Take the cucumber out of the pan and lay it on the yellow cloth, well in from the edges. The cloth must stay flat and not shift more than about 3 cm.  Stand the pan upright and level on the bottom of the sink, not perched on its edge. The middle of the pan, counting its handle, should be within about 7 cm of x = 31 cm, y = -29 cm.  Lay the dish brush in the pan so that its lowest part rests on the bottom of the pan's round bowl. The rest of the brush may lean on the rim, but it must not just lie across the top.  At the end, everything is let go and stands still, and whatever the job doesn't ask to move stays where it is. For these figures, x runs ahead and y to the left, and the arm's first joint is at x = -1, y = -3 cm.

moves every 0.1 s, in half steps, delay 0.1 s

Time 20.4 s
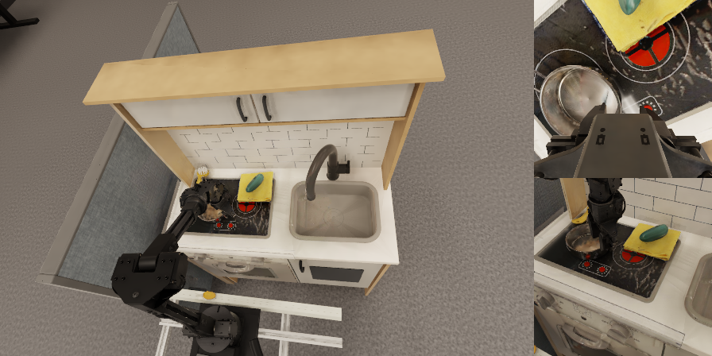C558 R434676332487598512422483560032

R487510490
R490504494
R494500498
R496500499
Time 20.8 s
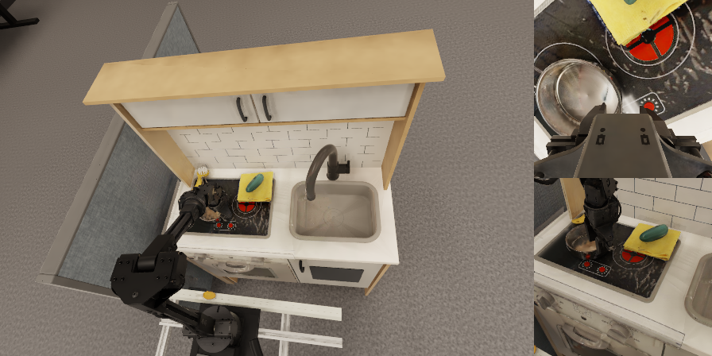C558 R433678331487598512422483560032

R494500498
R496498499
R496498499
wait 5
R497518503
R492538503
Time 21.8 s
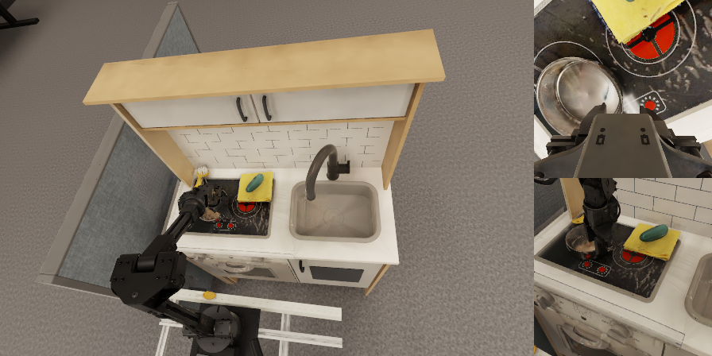C558 R432678331487598513423482561032

R493538502
R495534496
R496524499
R498522499
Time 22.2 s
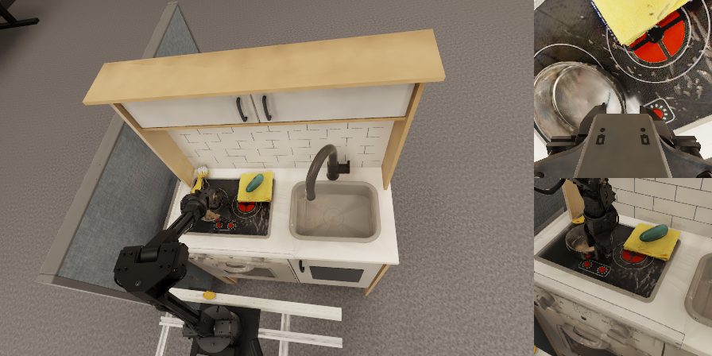C558 R431684332487598514424481562032

R500516500498498499468
R501508498498498499468
R501504498500498500482
R501504498500500500494
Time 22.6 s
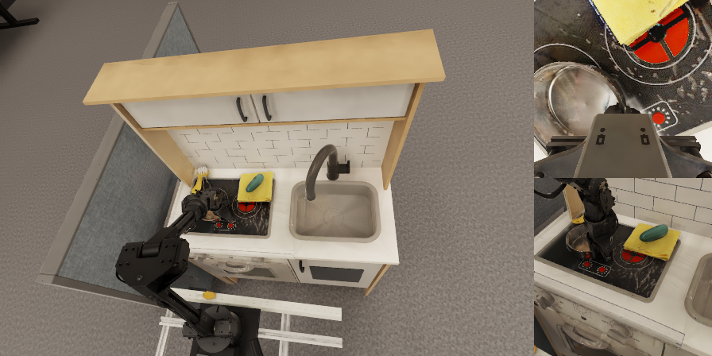C558 R431685332486598514424481562007

R501504498498500499494
R500504500498500499494
R501504498
hold
R501492498
R500480500
R500460500
R498446499
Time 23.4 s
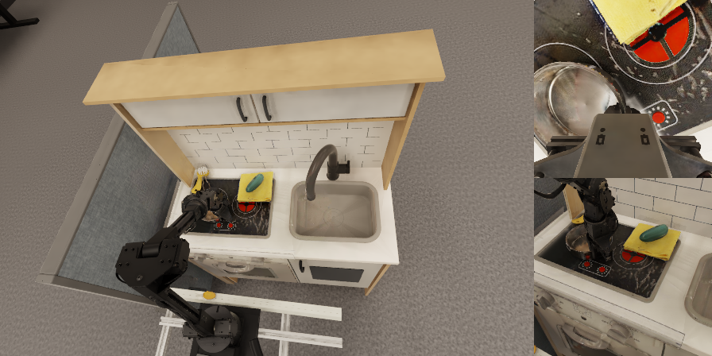C558 R430685331486598512424482562007

R500438504
R501438509
R502460507
R502480507
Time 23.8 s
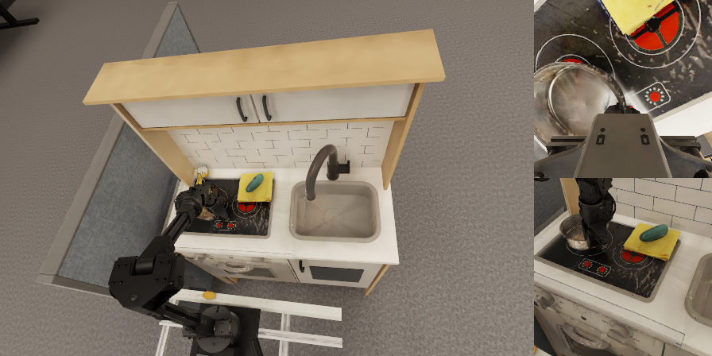C558 R430676330485598511424482562007

R501490503
R501492503
R501492503
R501492503
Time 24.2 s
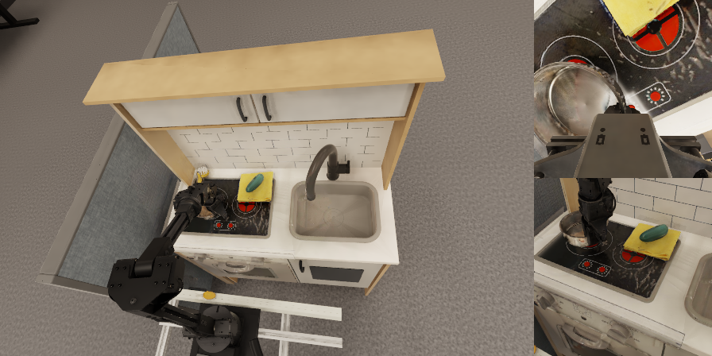C558 R430675330486598511424482562007

R501494503
hold
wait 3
R522500494500498500494
R545500490500496500494
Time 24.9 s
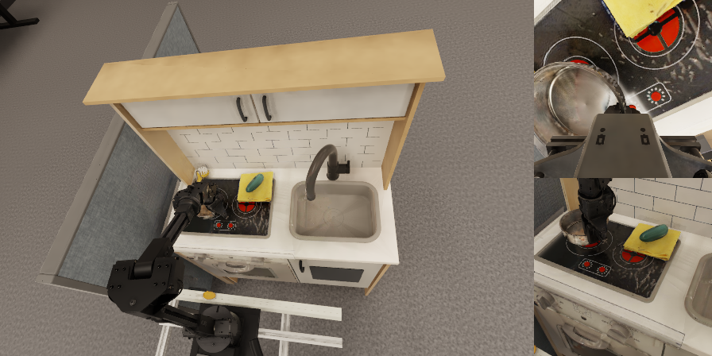C558 R430674331486598512423482561007

R562504484500492500494
R572506481499488502494
R572508476497484501494
R568506479499482502494
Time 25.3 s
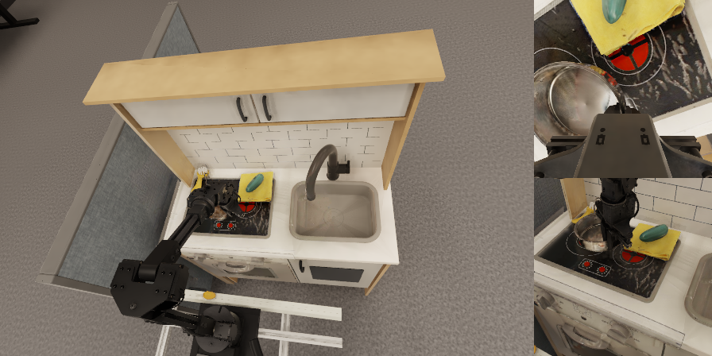C558 R443673329487598512416483552007

R568506479499478502494
R569508478497478503494
R568510479497478503494
R567510483499476504494
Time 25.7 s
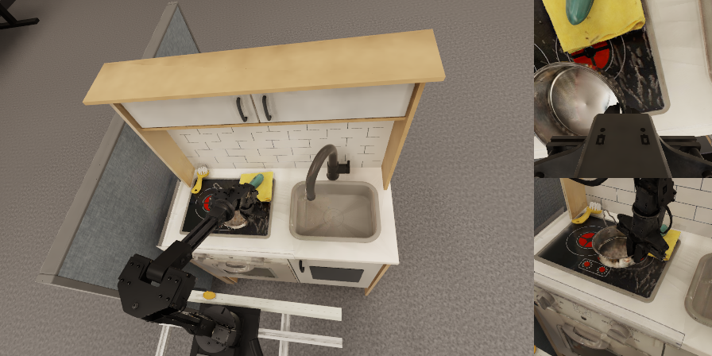C558 R458674324485599507407484532007

R569510482499476502494
R569512482499478502494
R569512482499476502494
R569514482497476503494
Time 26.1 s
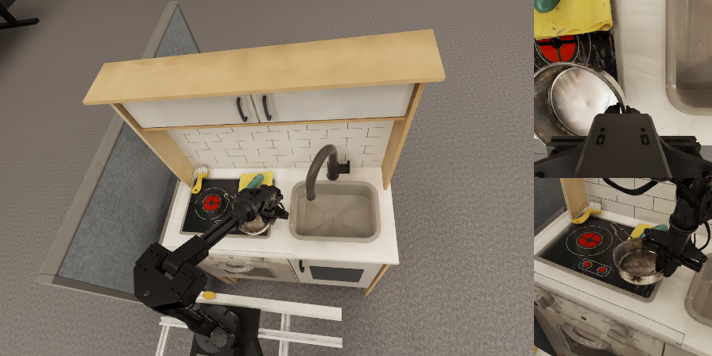C558 R469675322484599505403483515007

R571512483497476501494
R571514483497476501494
R570514487497474501494
R570514491499474502494
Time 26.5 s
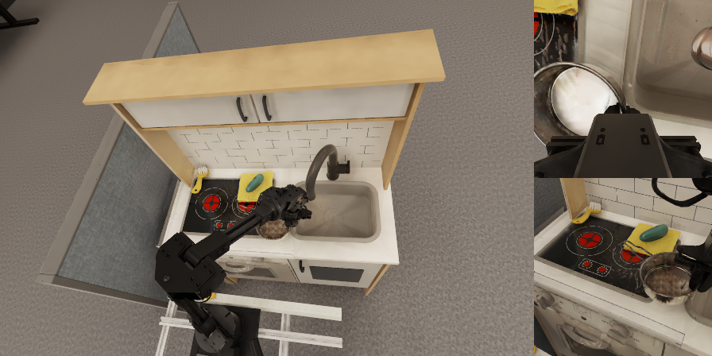C558 R483676319483599501402484495007

R570514497499474502494
R570514502497474501494
R569514510497474501494
R565514519499474502494
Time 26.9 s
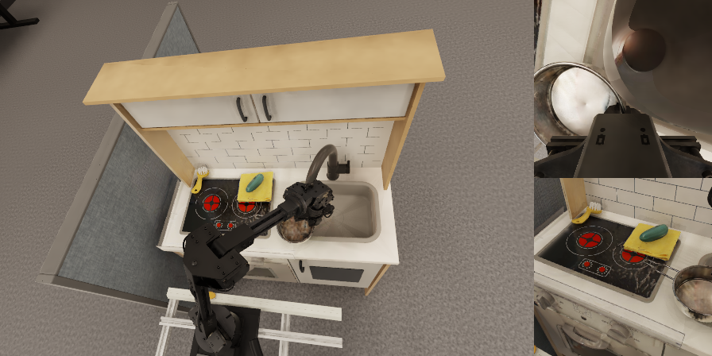C558 R499677320484599497405484472007

R559514530499472502494
R556514537497472501494
R553518540497472501494
R552520542499472502494
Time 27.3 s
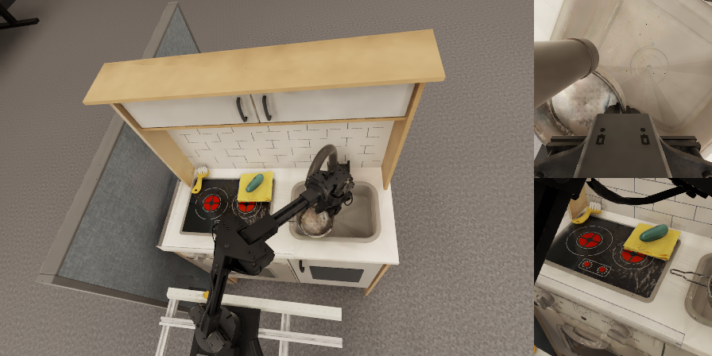C558 R510678327486599494412485455007

R549530539499472502494
R549538534497472501494
R542554523497478501494
R537566515499482502494
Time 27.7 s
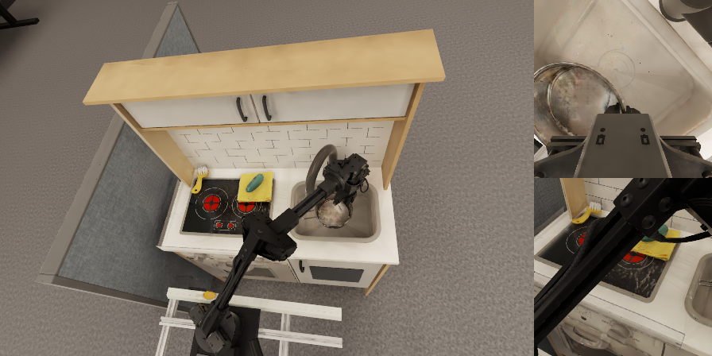C558 R520682334488599491422485439007

R518548503497490503494
R505546498497496503494
R502548494
R503546497499496502494
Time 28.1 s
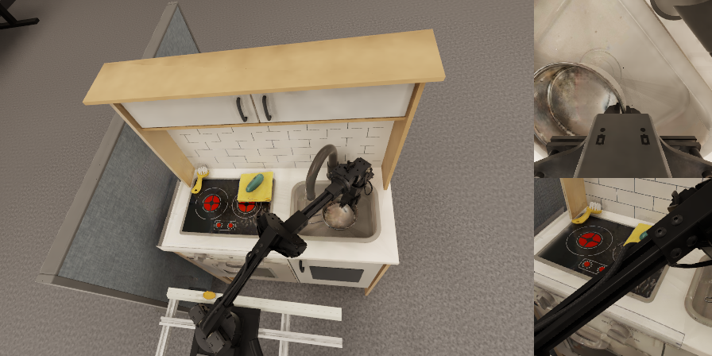C558 R523692336487598488427482434007

R503536497
R503532497
R504526500
R503526499
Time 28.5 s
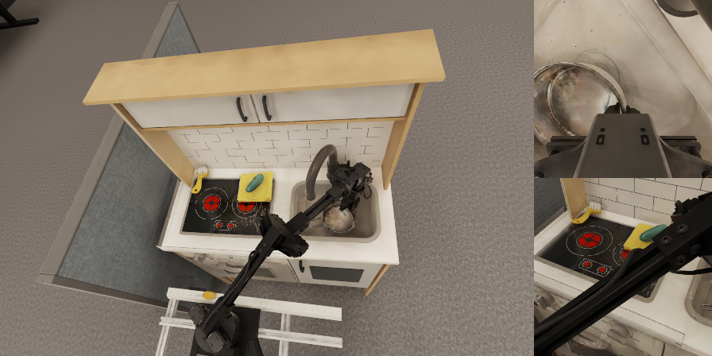C558 R523696336486598488428481433007

R503526499
R503524497
R503524497
R503522499
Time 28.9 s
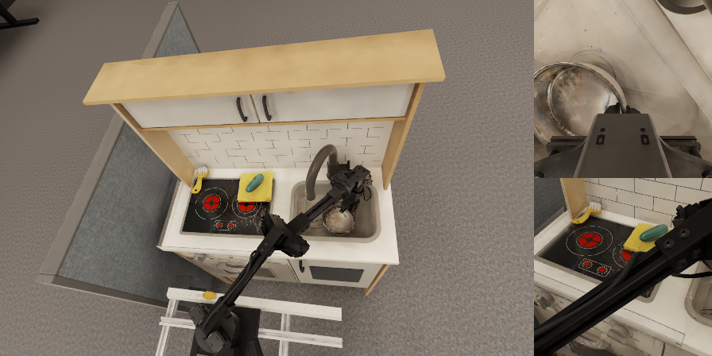C558 R523700336486598488428482433007

R503518499
R503514497
R503508497
R503506499
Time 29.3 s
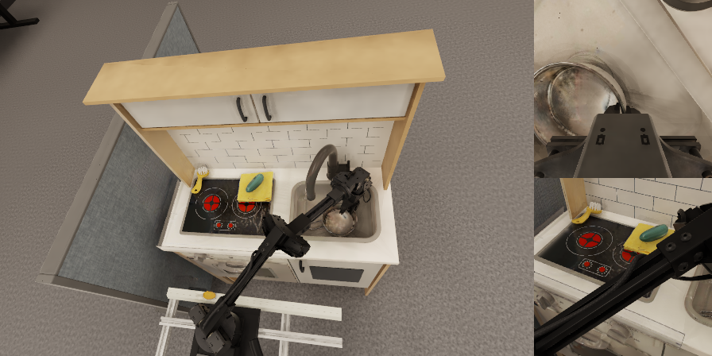C558 R523702336486598488428481433007

R503508499
R503510499
R501506496
R503502499
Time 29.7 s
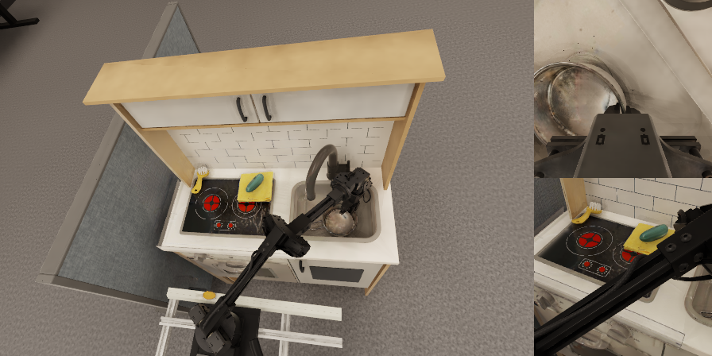C558 R523702336486598488428482433007

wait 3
R501502498501500498519
R501502498501500498519
R499500497499500502514
hold
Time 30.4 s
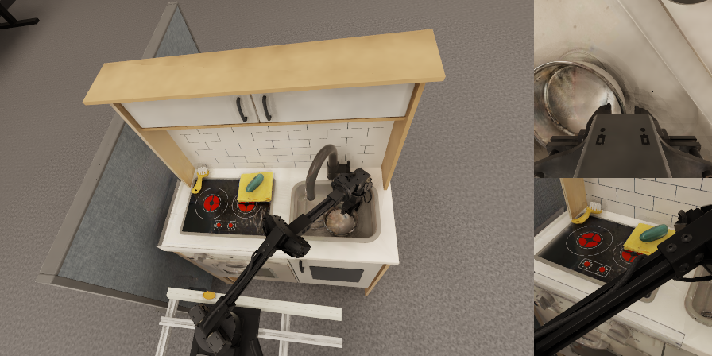C558 R524703336488599489428484433023

hold
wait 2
R502472505
R505448509
R499438502503502499500
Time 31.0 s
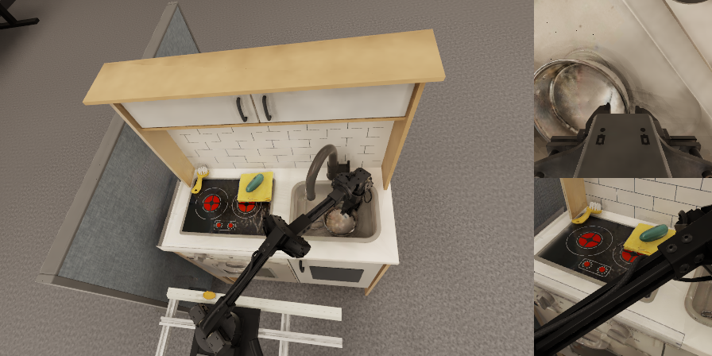C558 R524700336487598488428482433024

R490438494
R471446480505506498500
R457460468505510498500
R449466461507512498500
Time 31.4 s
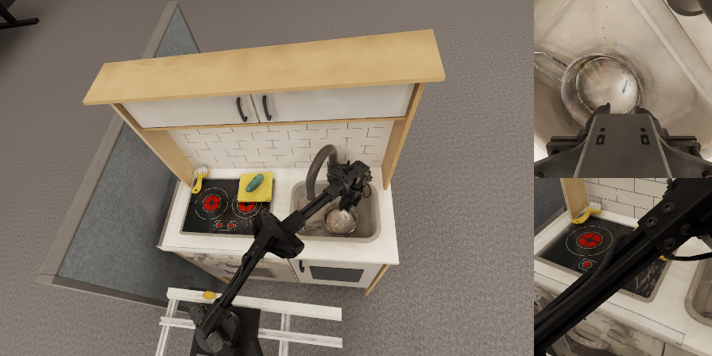C558 R520690333488599489428483433024

R448470462509514499500
R447474464511518500500
R445478465512520498500
R441484468512518498500
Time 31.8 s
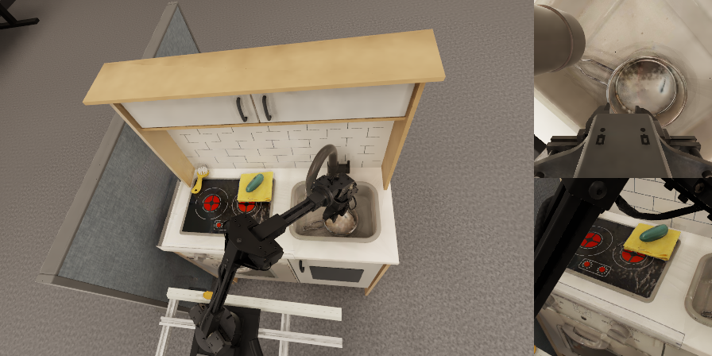C558 R508685324488599496421488440024

R437486473511518500500
R435488485511518500500
R432490497512518498500
R429492511512518498500
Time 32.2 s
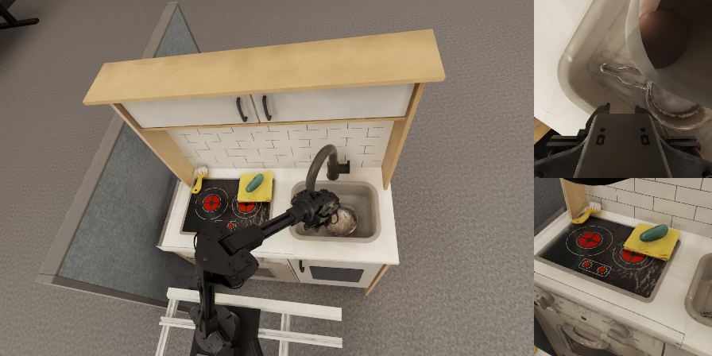C558 R497684319488599504413492452024

R428490524512516498500
R430490526512514498505
R431490527512514498500
R430490526511516500500
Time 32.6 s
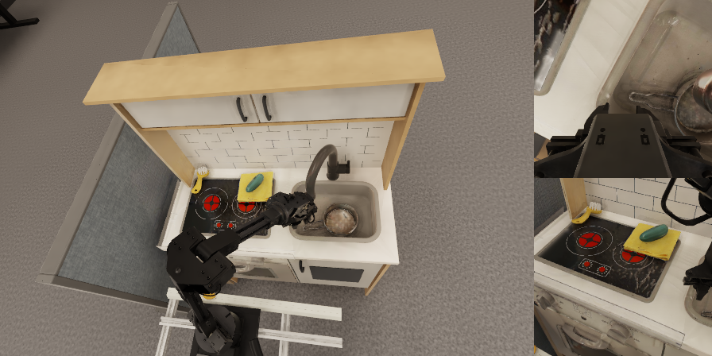C558 R485683322490599512408495460027

R430490526511516500500
R430490526512514498500
R431490529512514498500
R429490528511514500500
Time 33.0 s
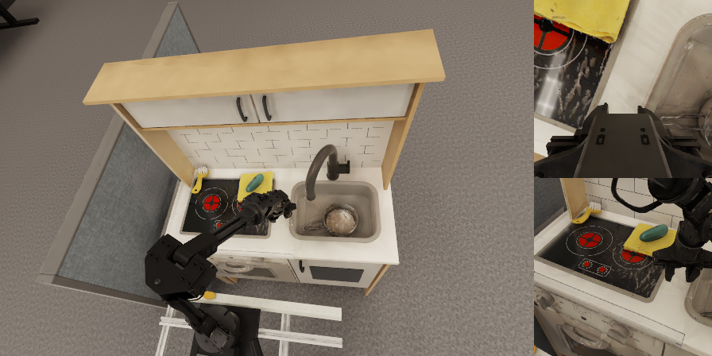C558 R472681327493598519404498472028

R430490526511514500500
R430490526512514498500
R428490525512514498500
R428488525512512498505
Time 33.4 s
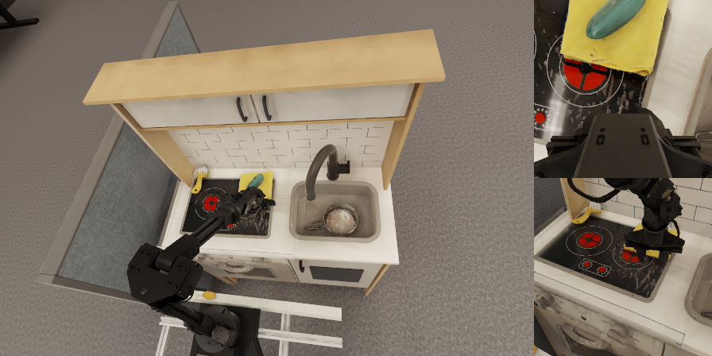C558 R458679333495596528401499486028

R430490524512512498505
R428490524512512498500
R428490524511510500500
R426490525511510500500
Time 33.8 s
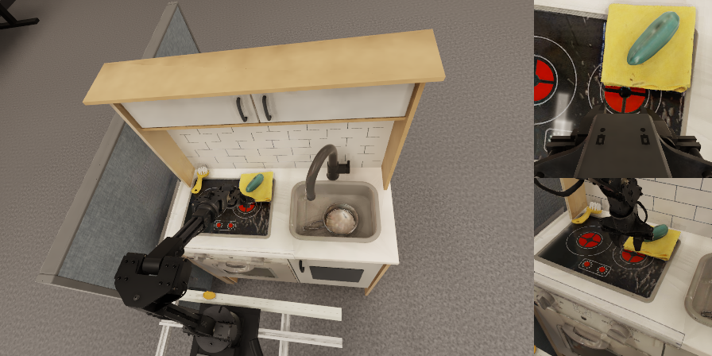C558 R445678337500594534400500498033

R428490525512512498500
R425492526512512498500
R424492528513510501500
R427494527511510500500
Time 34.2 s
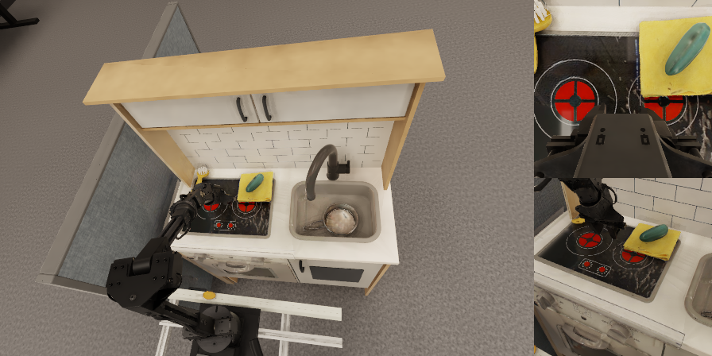C558 R432676341505592540401501511033

R427496527509510499500
R426498525507506498500
R431500522504506500500
R454502512
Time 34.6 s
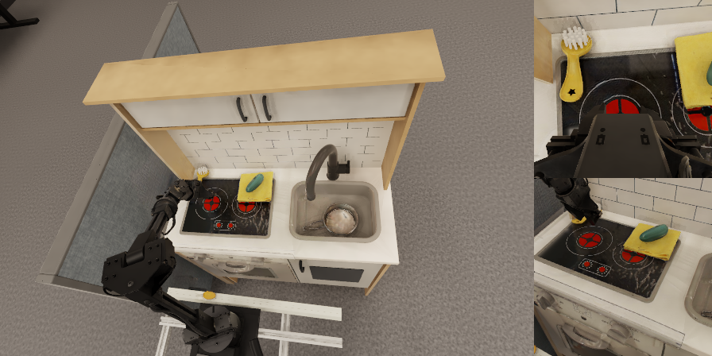C558 R419675347508588546402499519033

R463504511
R464504514501502498500
R464504514
R468504509
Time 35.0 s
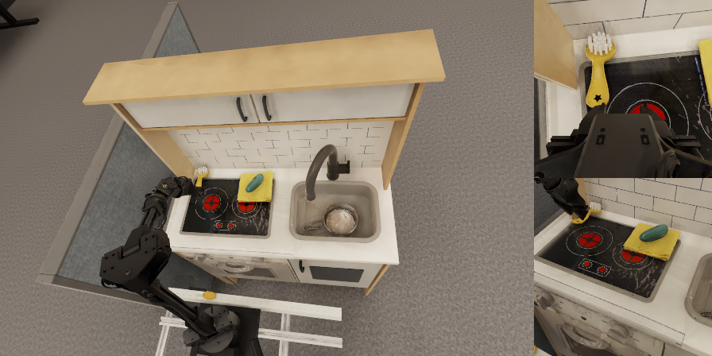C558 R410675350509588547402499520033

R481502505
R485506505
R487508506
R487510506
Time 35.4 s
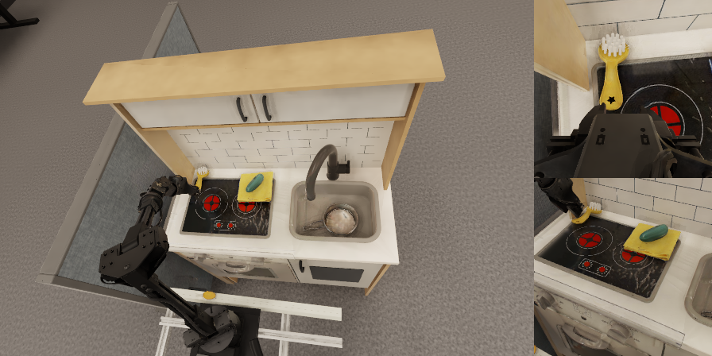C558 R408675351509588547402499520033

R484508507
R484510507
R487510506
R490506503
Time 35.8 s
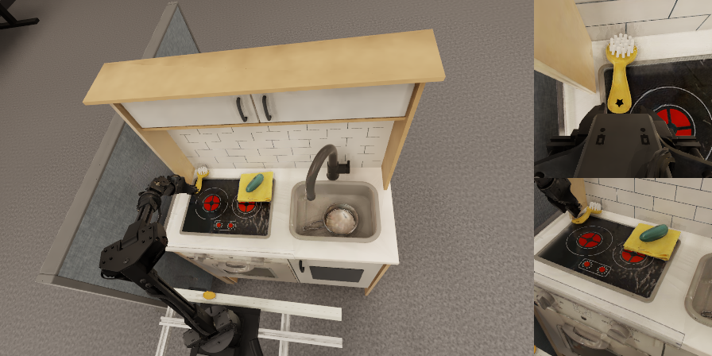C558 R405677353509588547402499520033

R496502500
hold
hold
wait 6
R503514508502500501508
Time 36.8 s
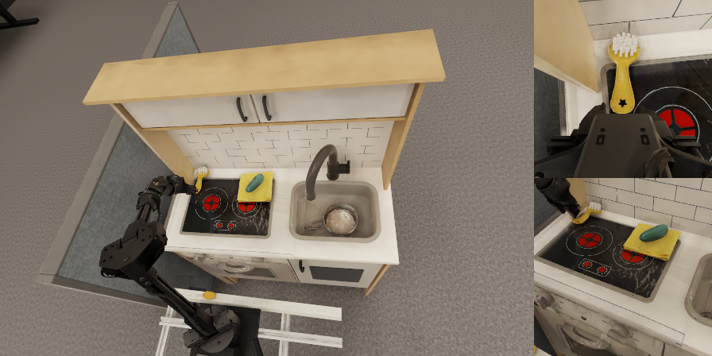C558 R405677353509588547402499520033

R506526513502500501508
R508530512500502500505
R506524513
R504518512
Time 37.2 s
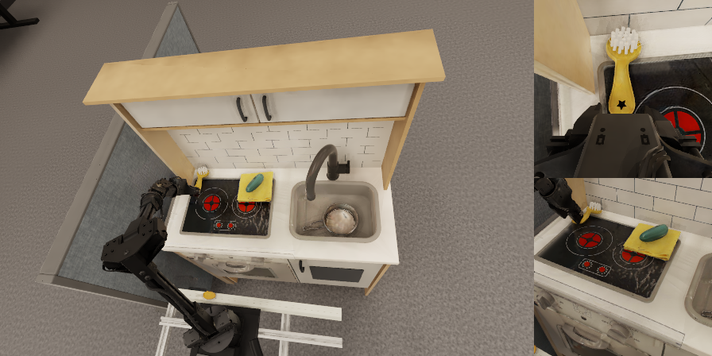C558 R405683354511588546402501520040

R505512510
R505512510
R505512510
R503510508
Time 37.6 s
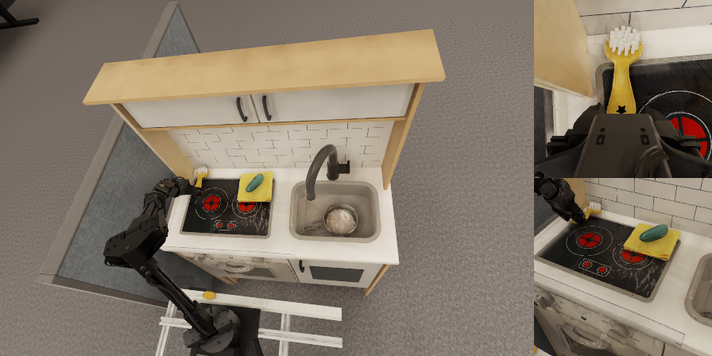C558 R405685355511588546402501520040

R503508508
R503510510
R503508508
R502504505501500503460
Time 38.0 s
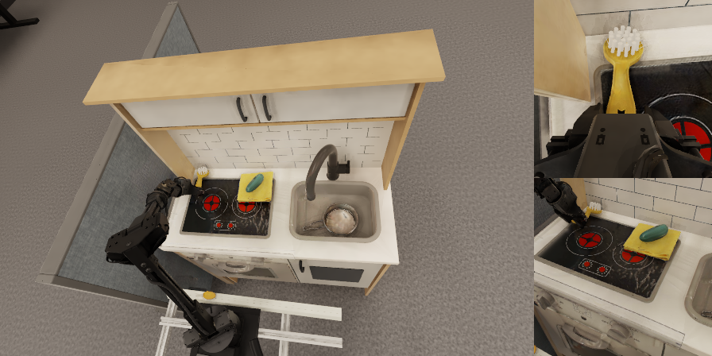C558 R406687356511588546402502520040

R500500504501498503460
R500500504501500503473
R501500503501502503473
R501500503501500503473
R501500503
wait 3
R501488496
R504476491
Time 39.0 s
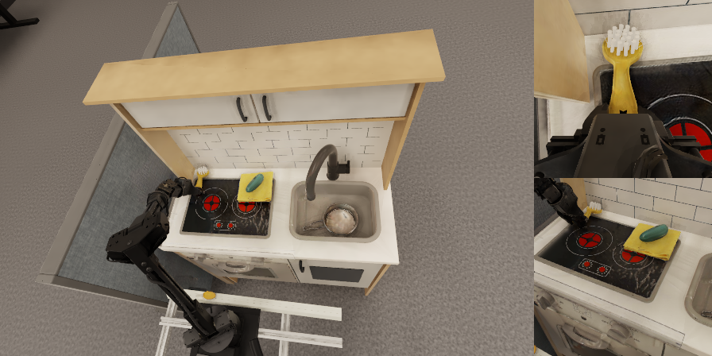C558 R406687356510588546402501520028

R512462481
R515448472
R522450466
R525456463
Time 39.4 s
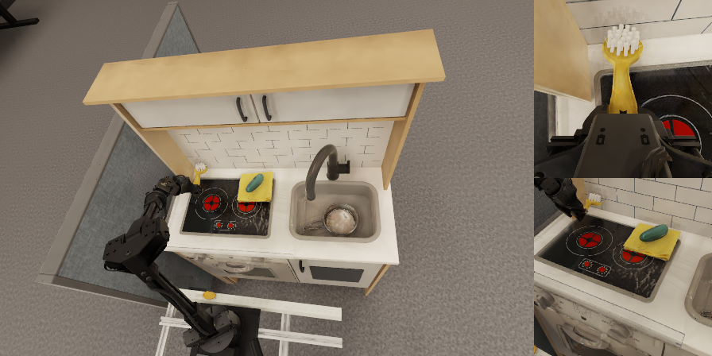C558 R407680354508587549402498519028

R518474475
R510490487
R504502489
R504502489495502496490
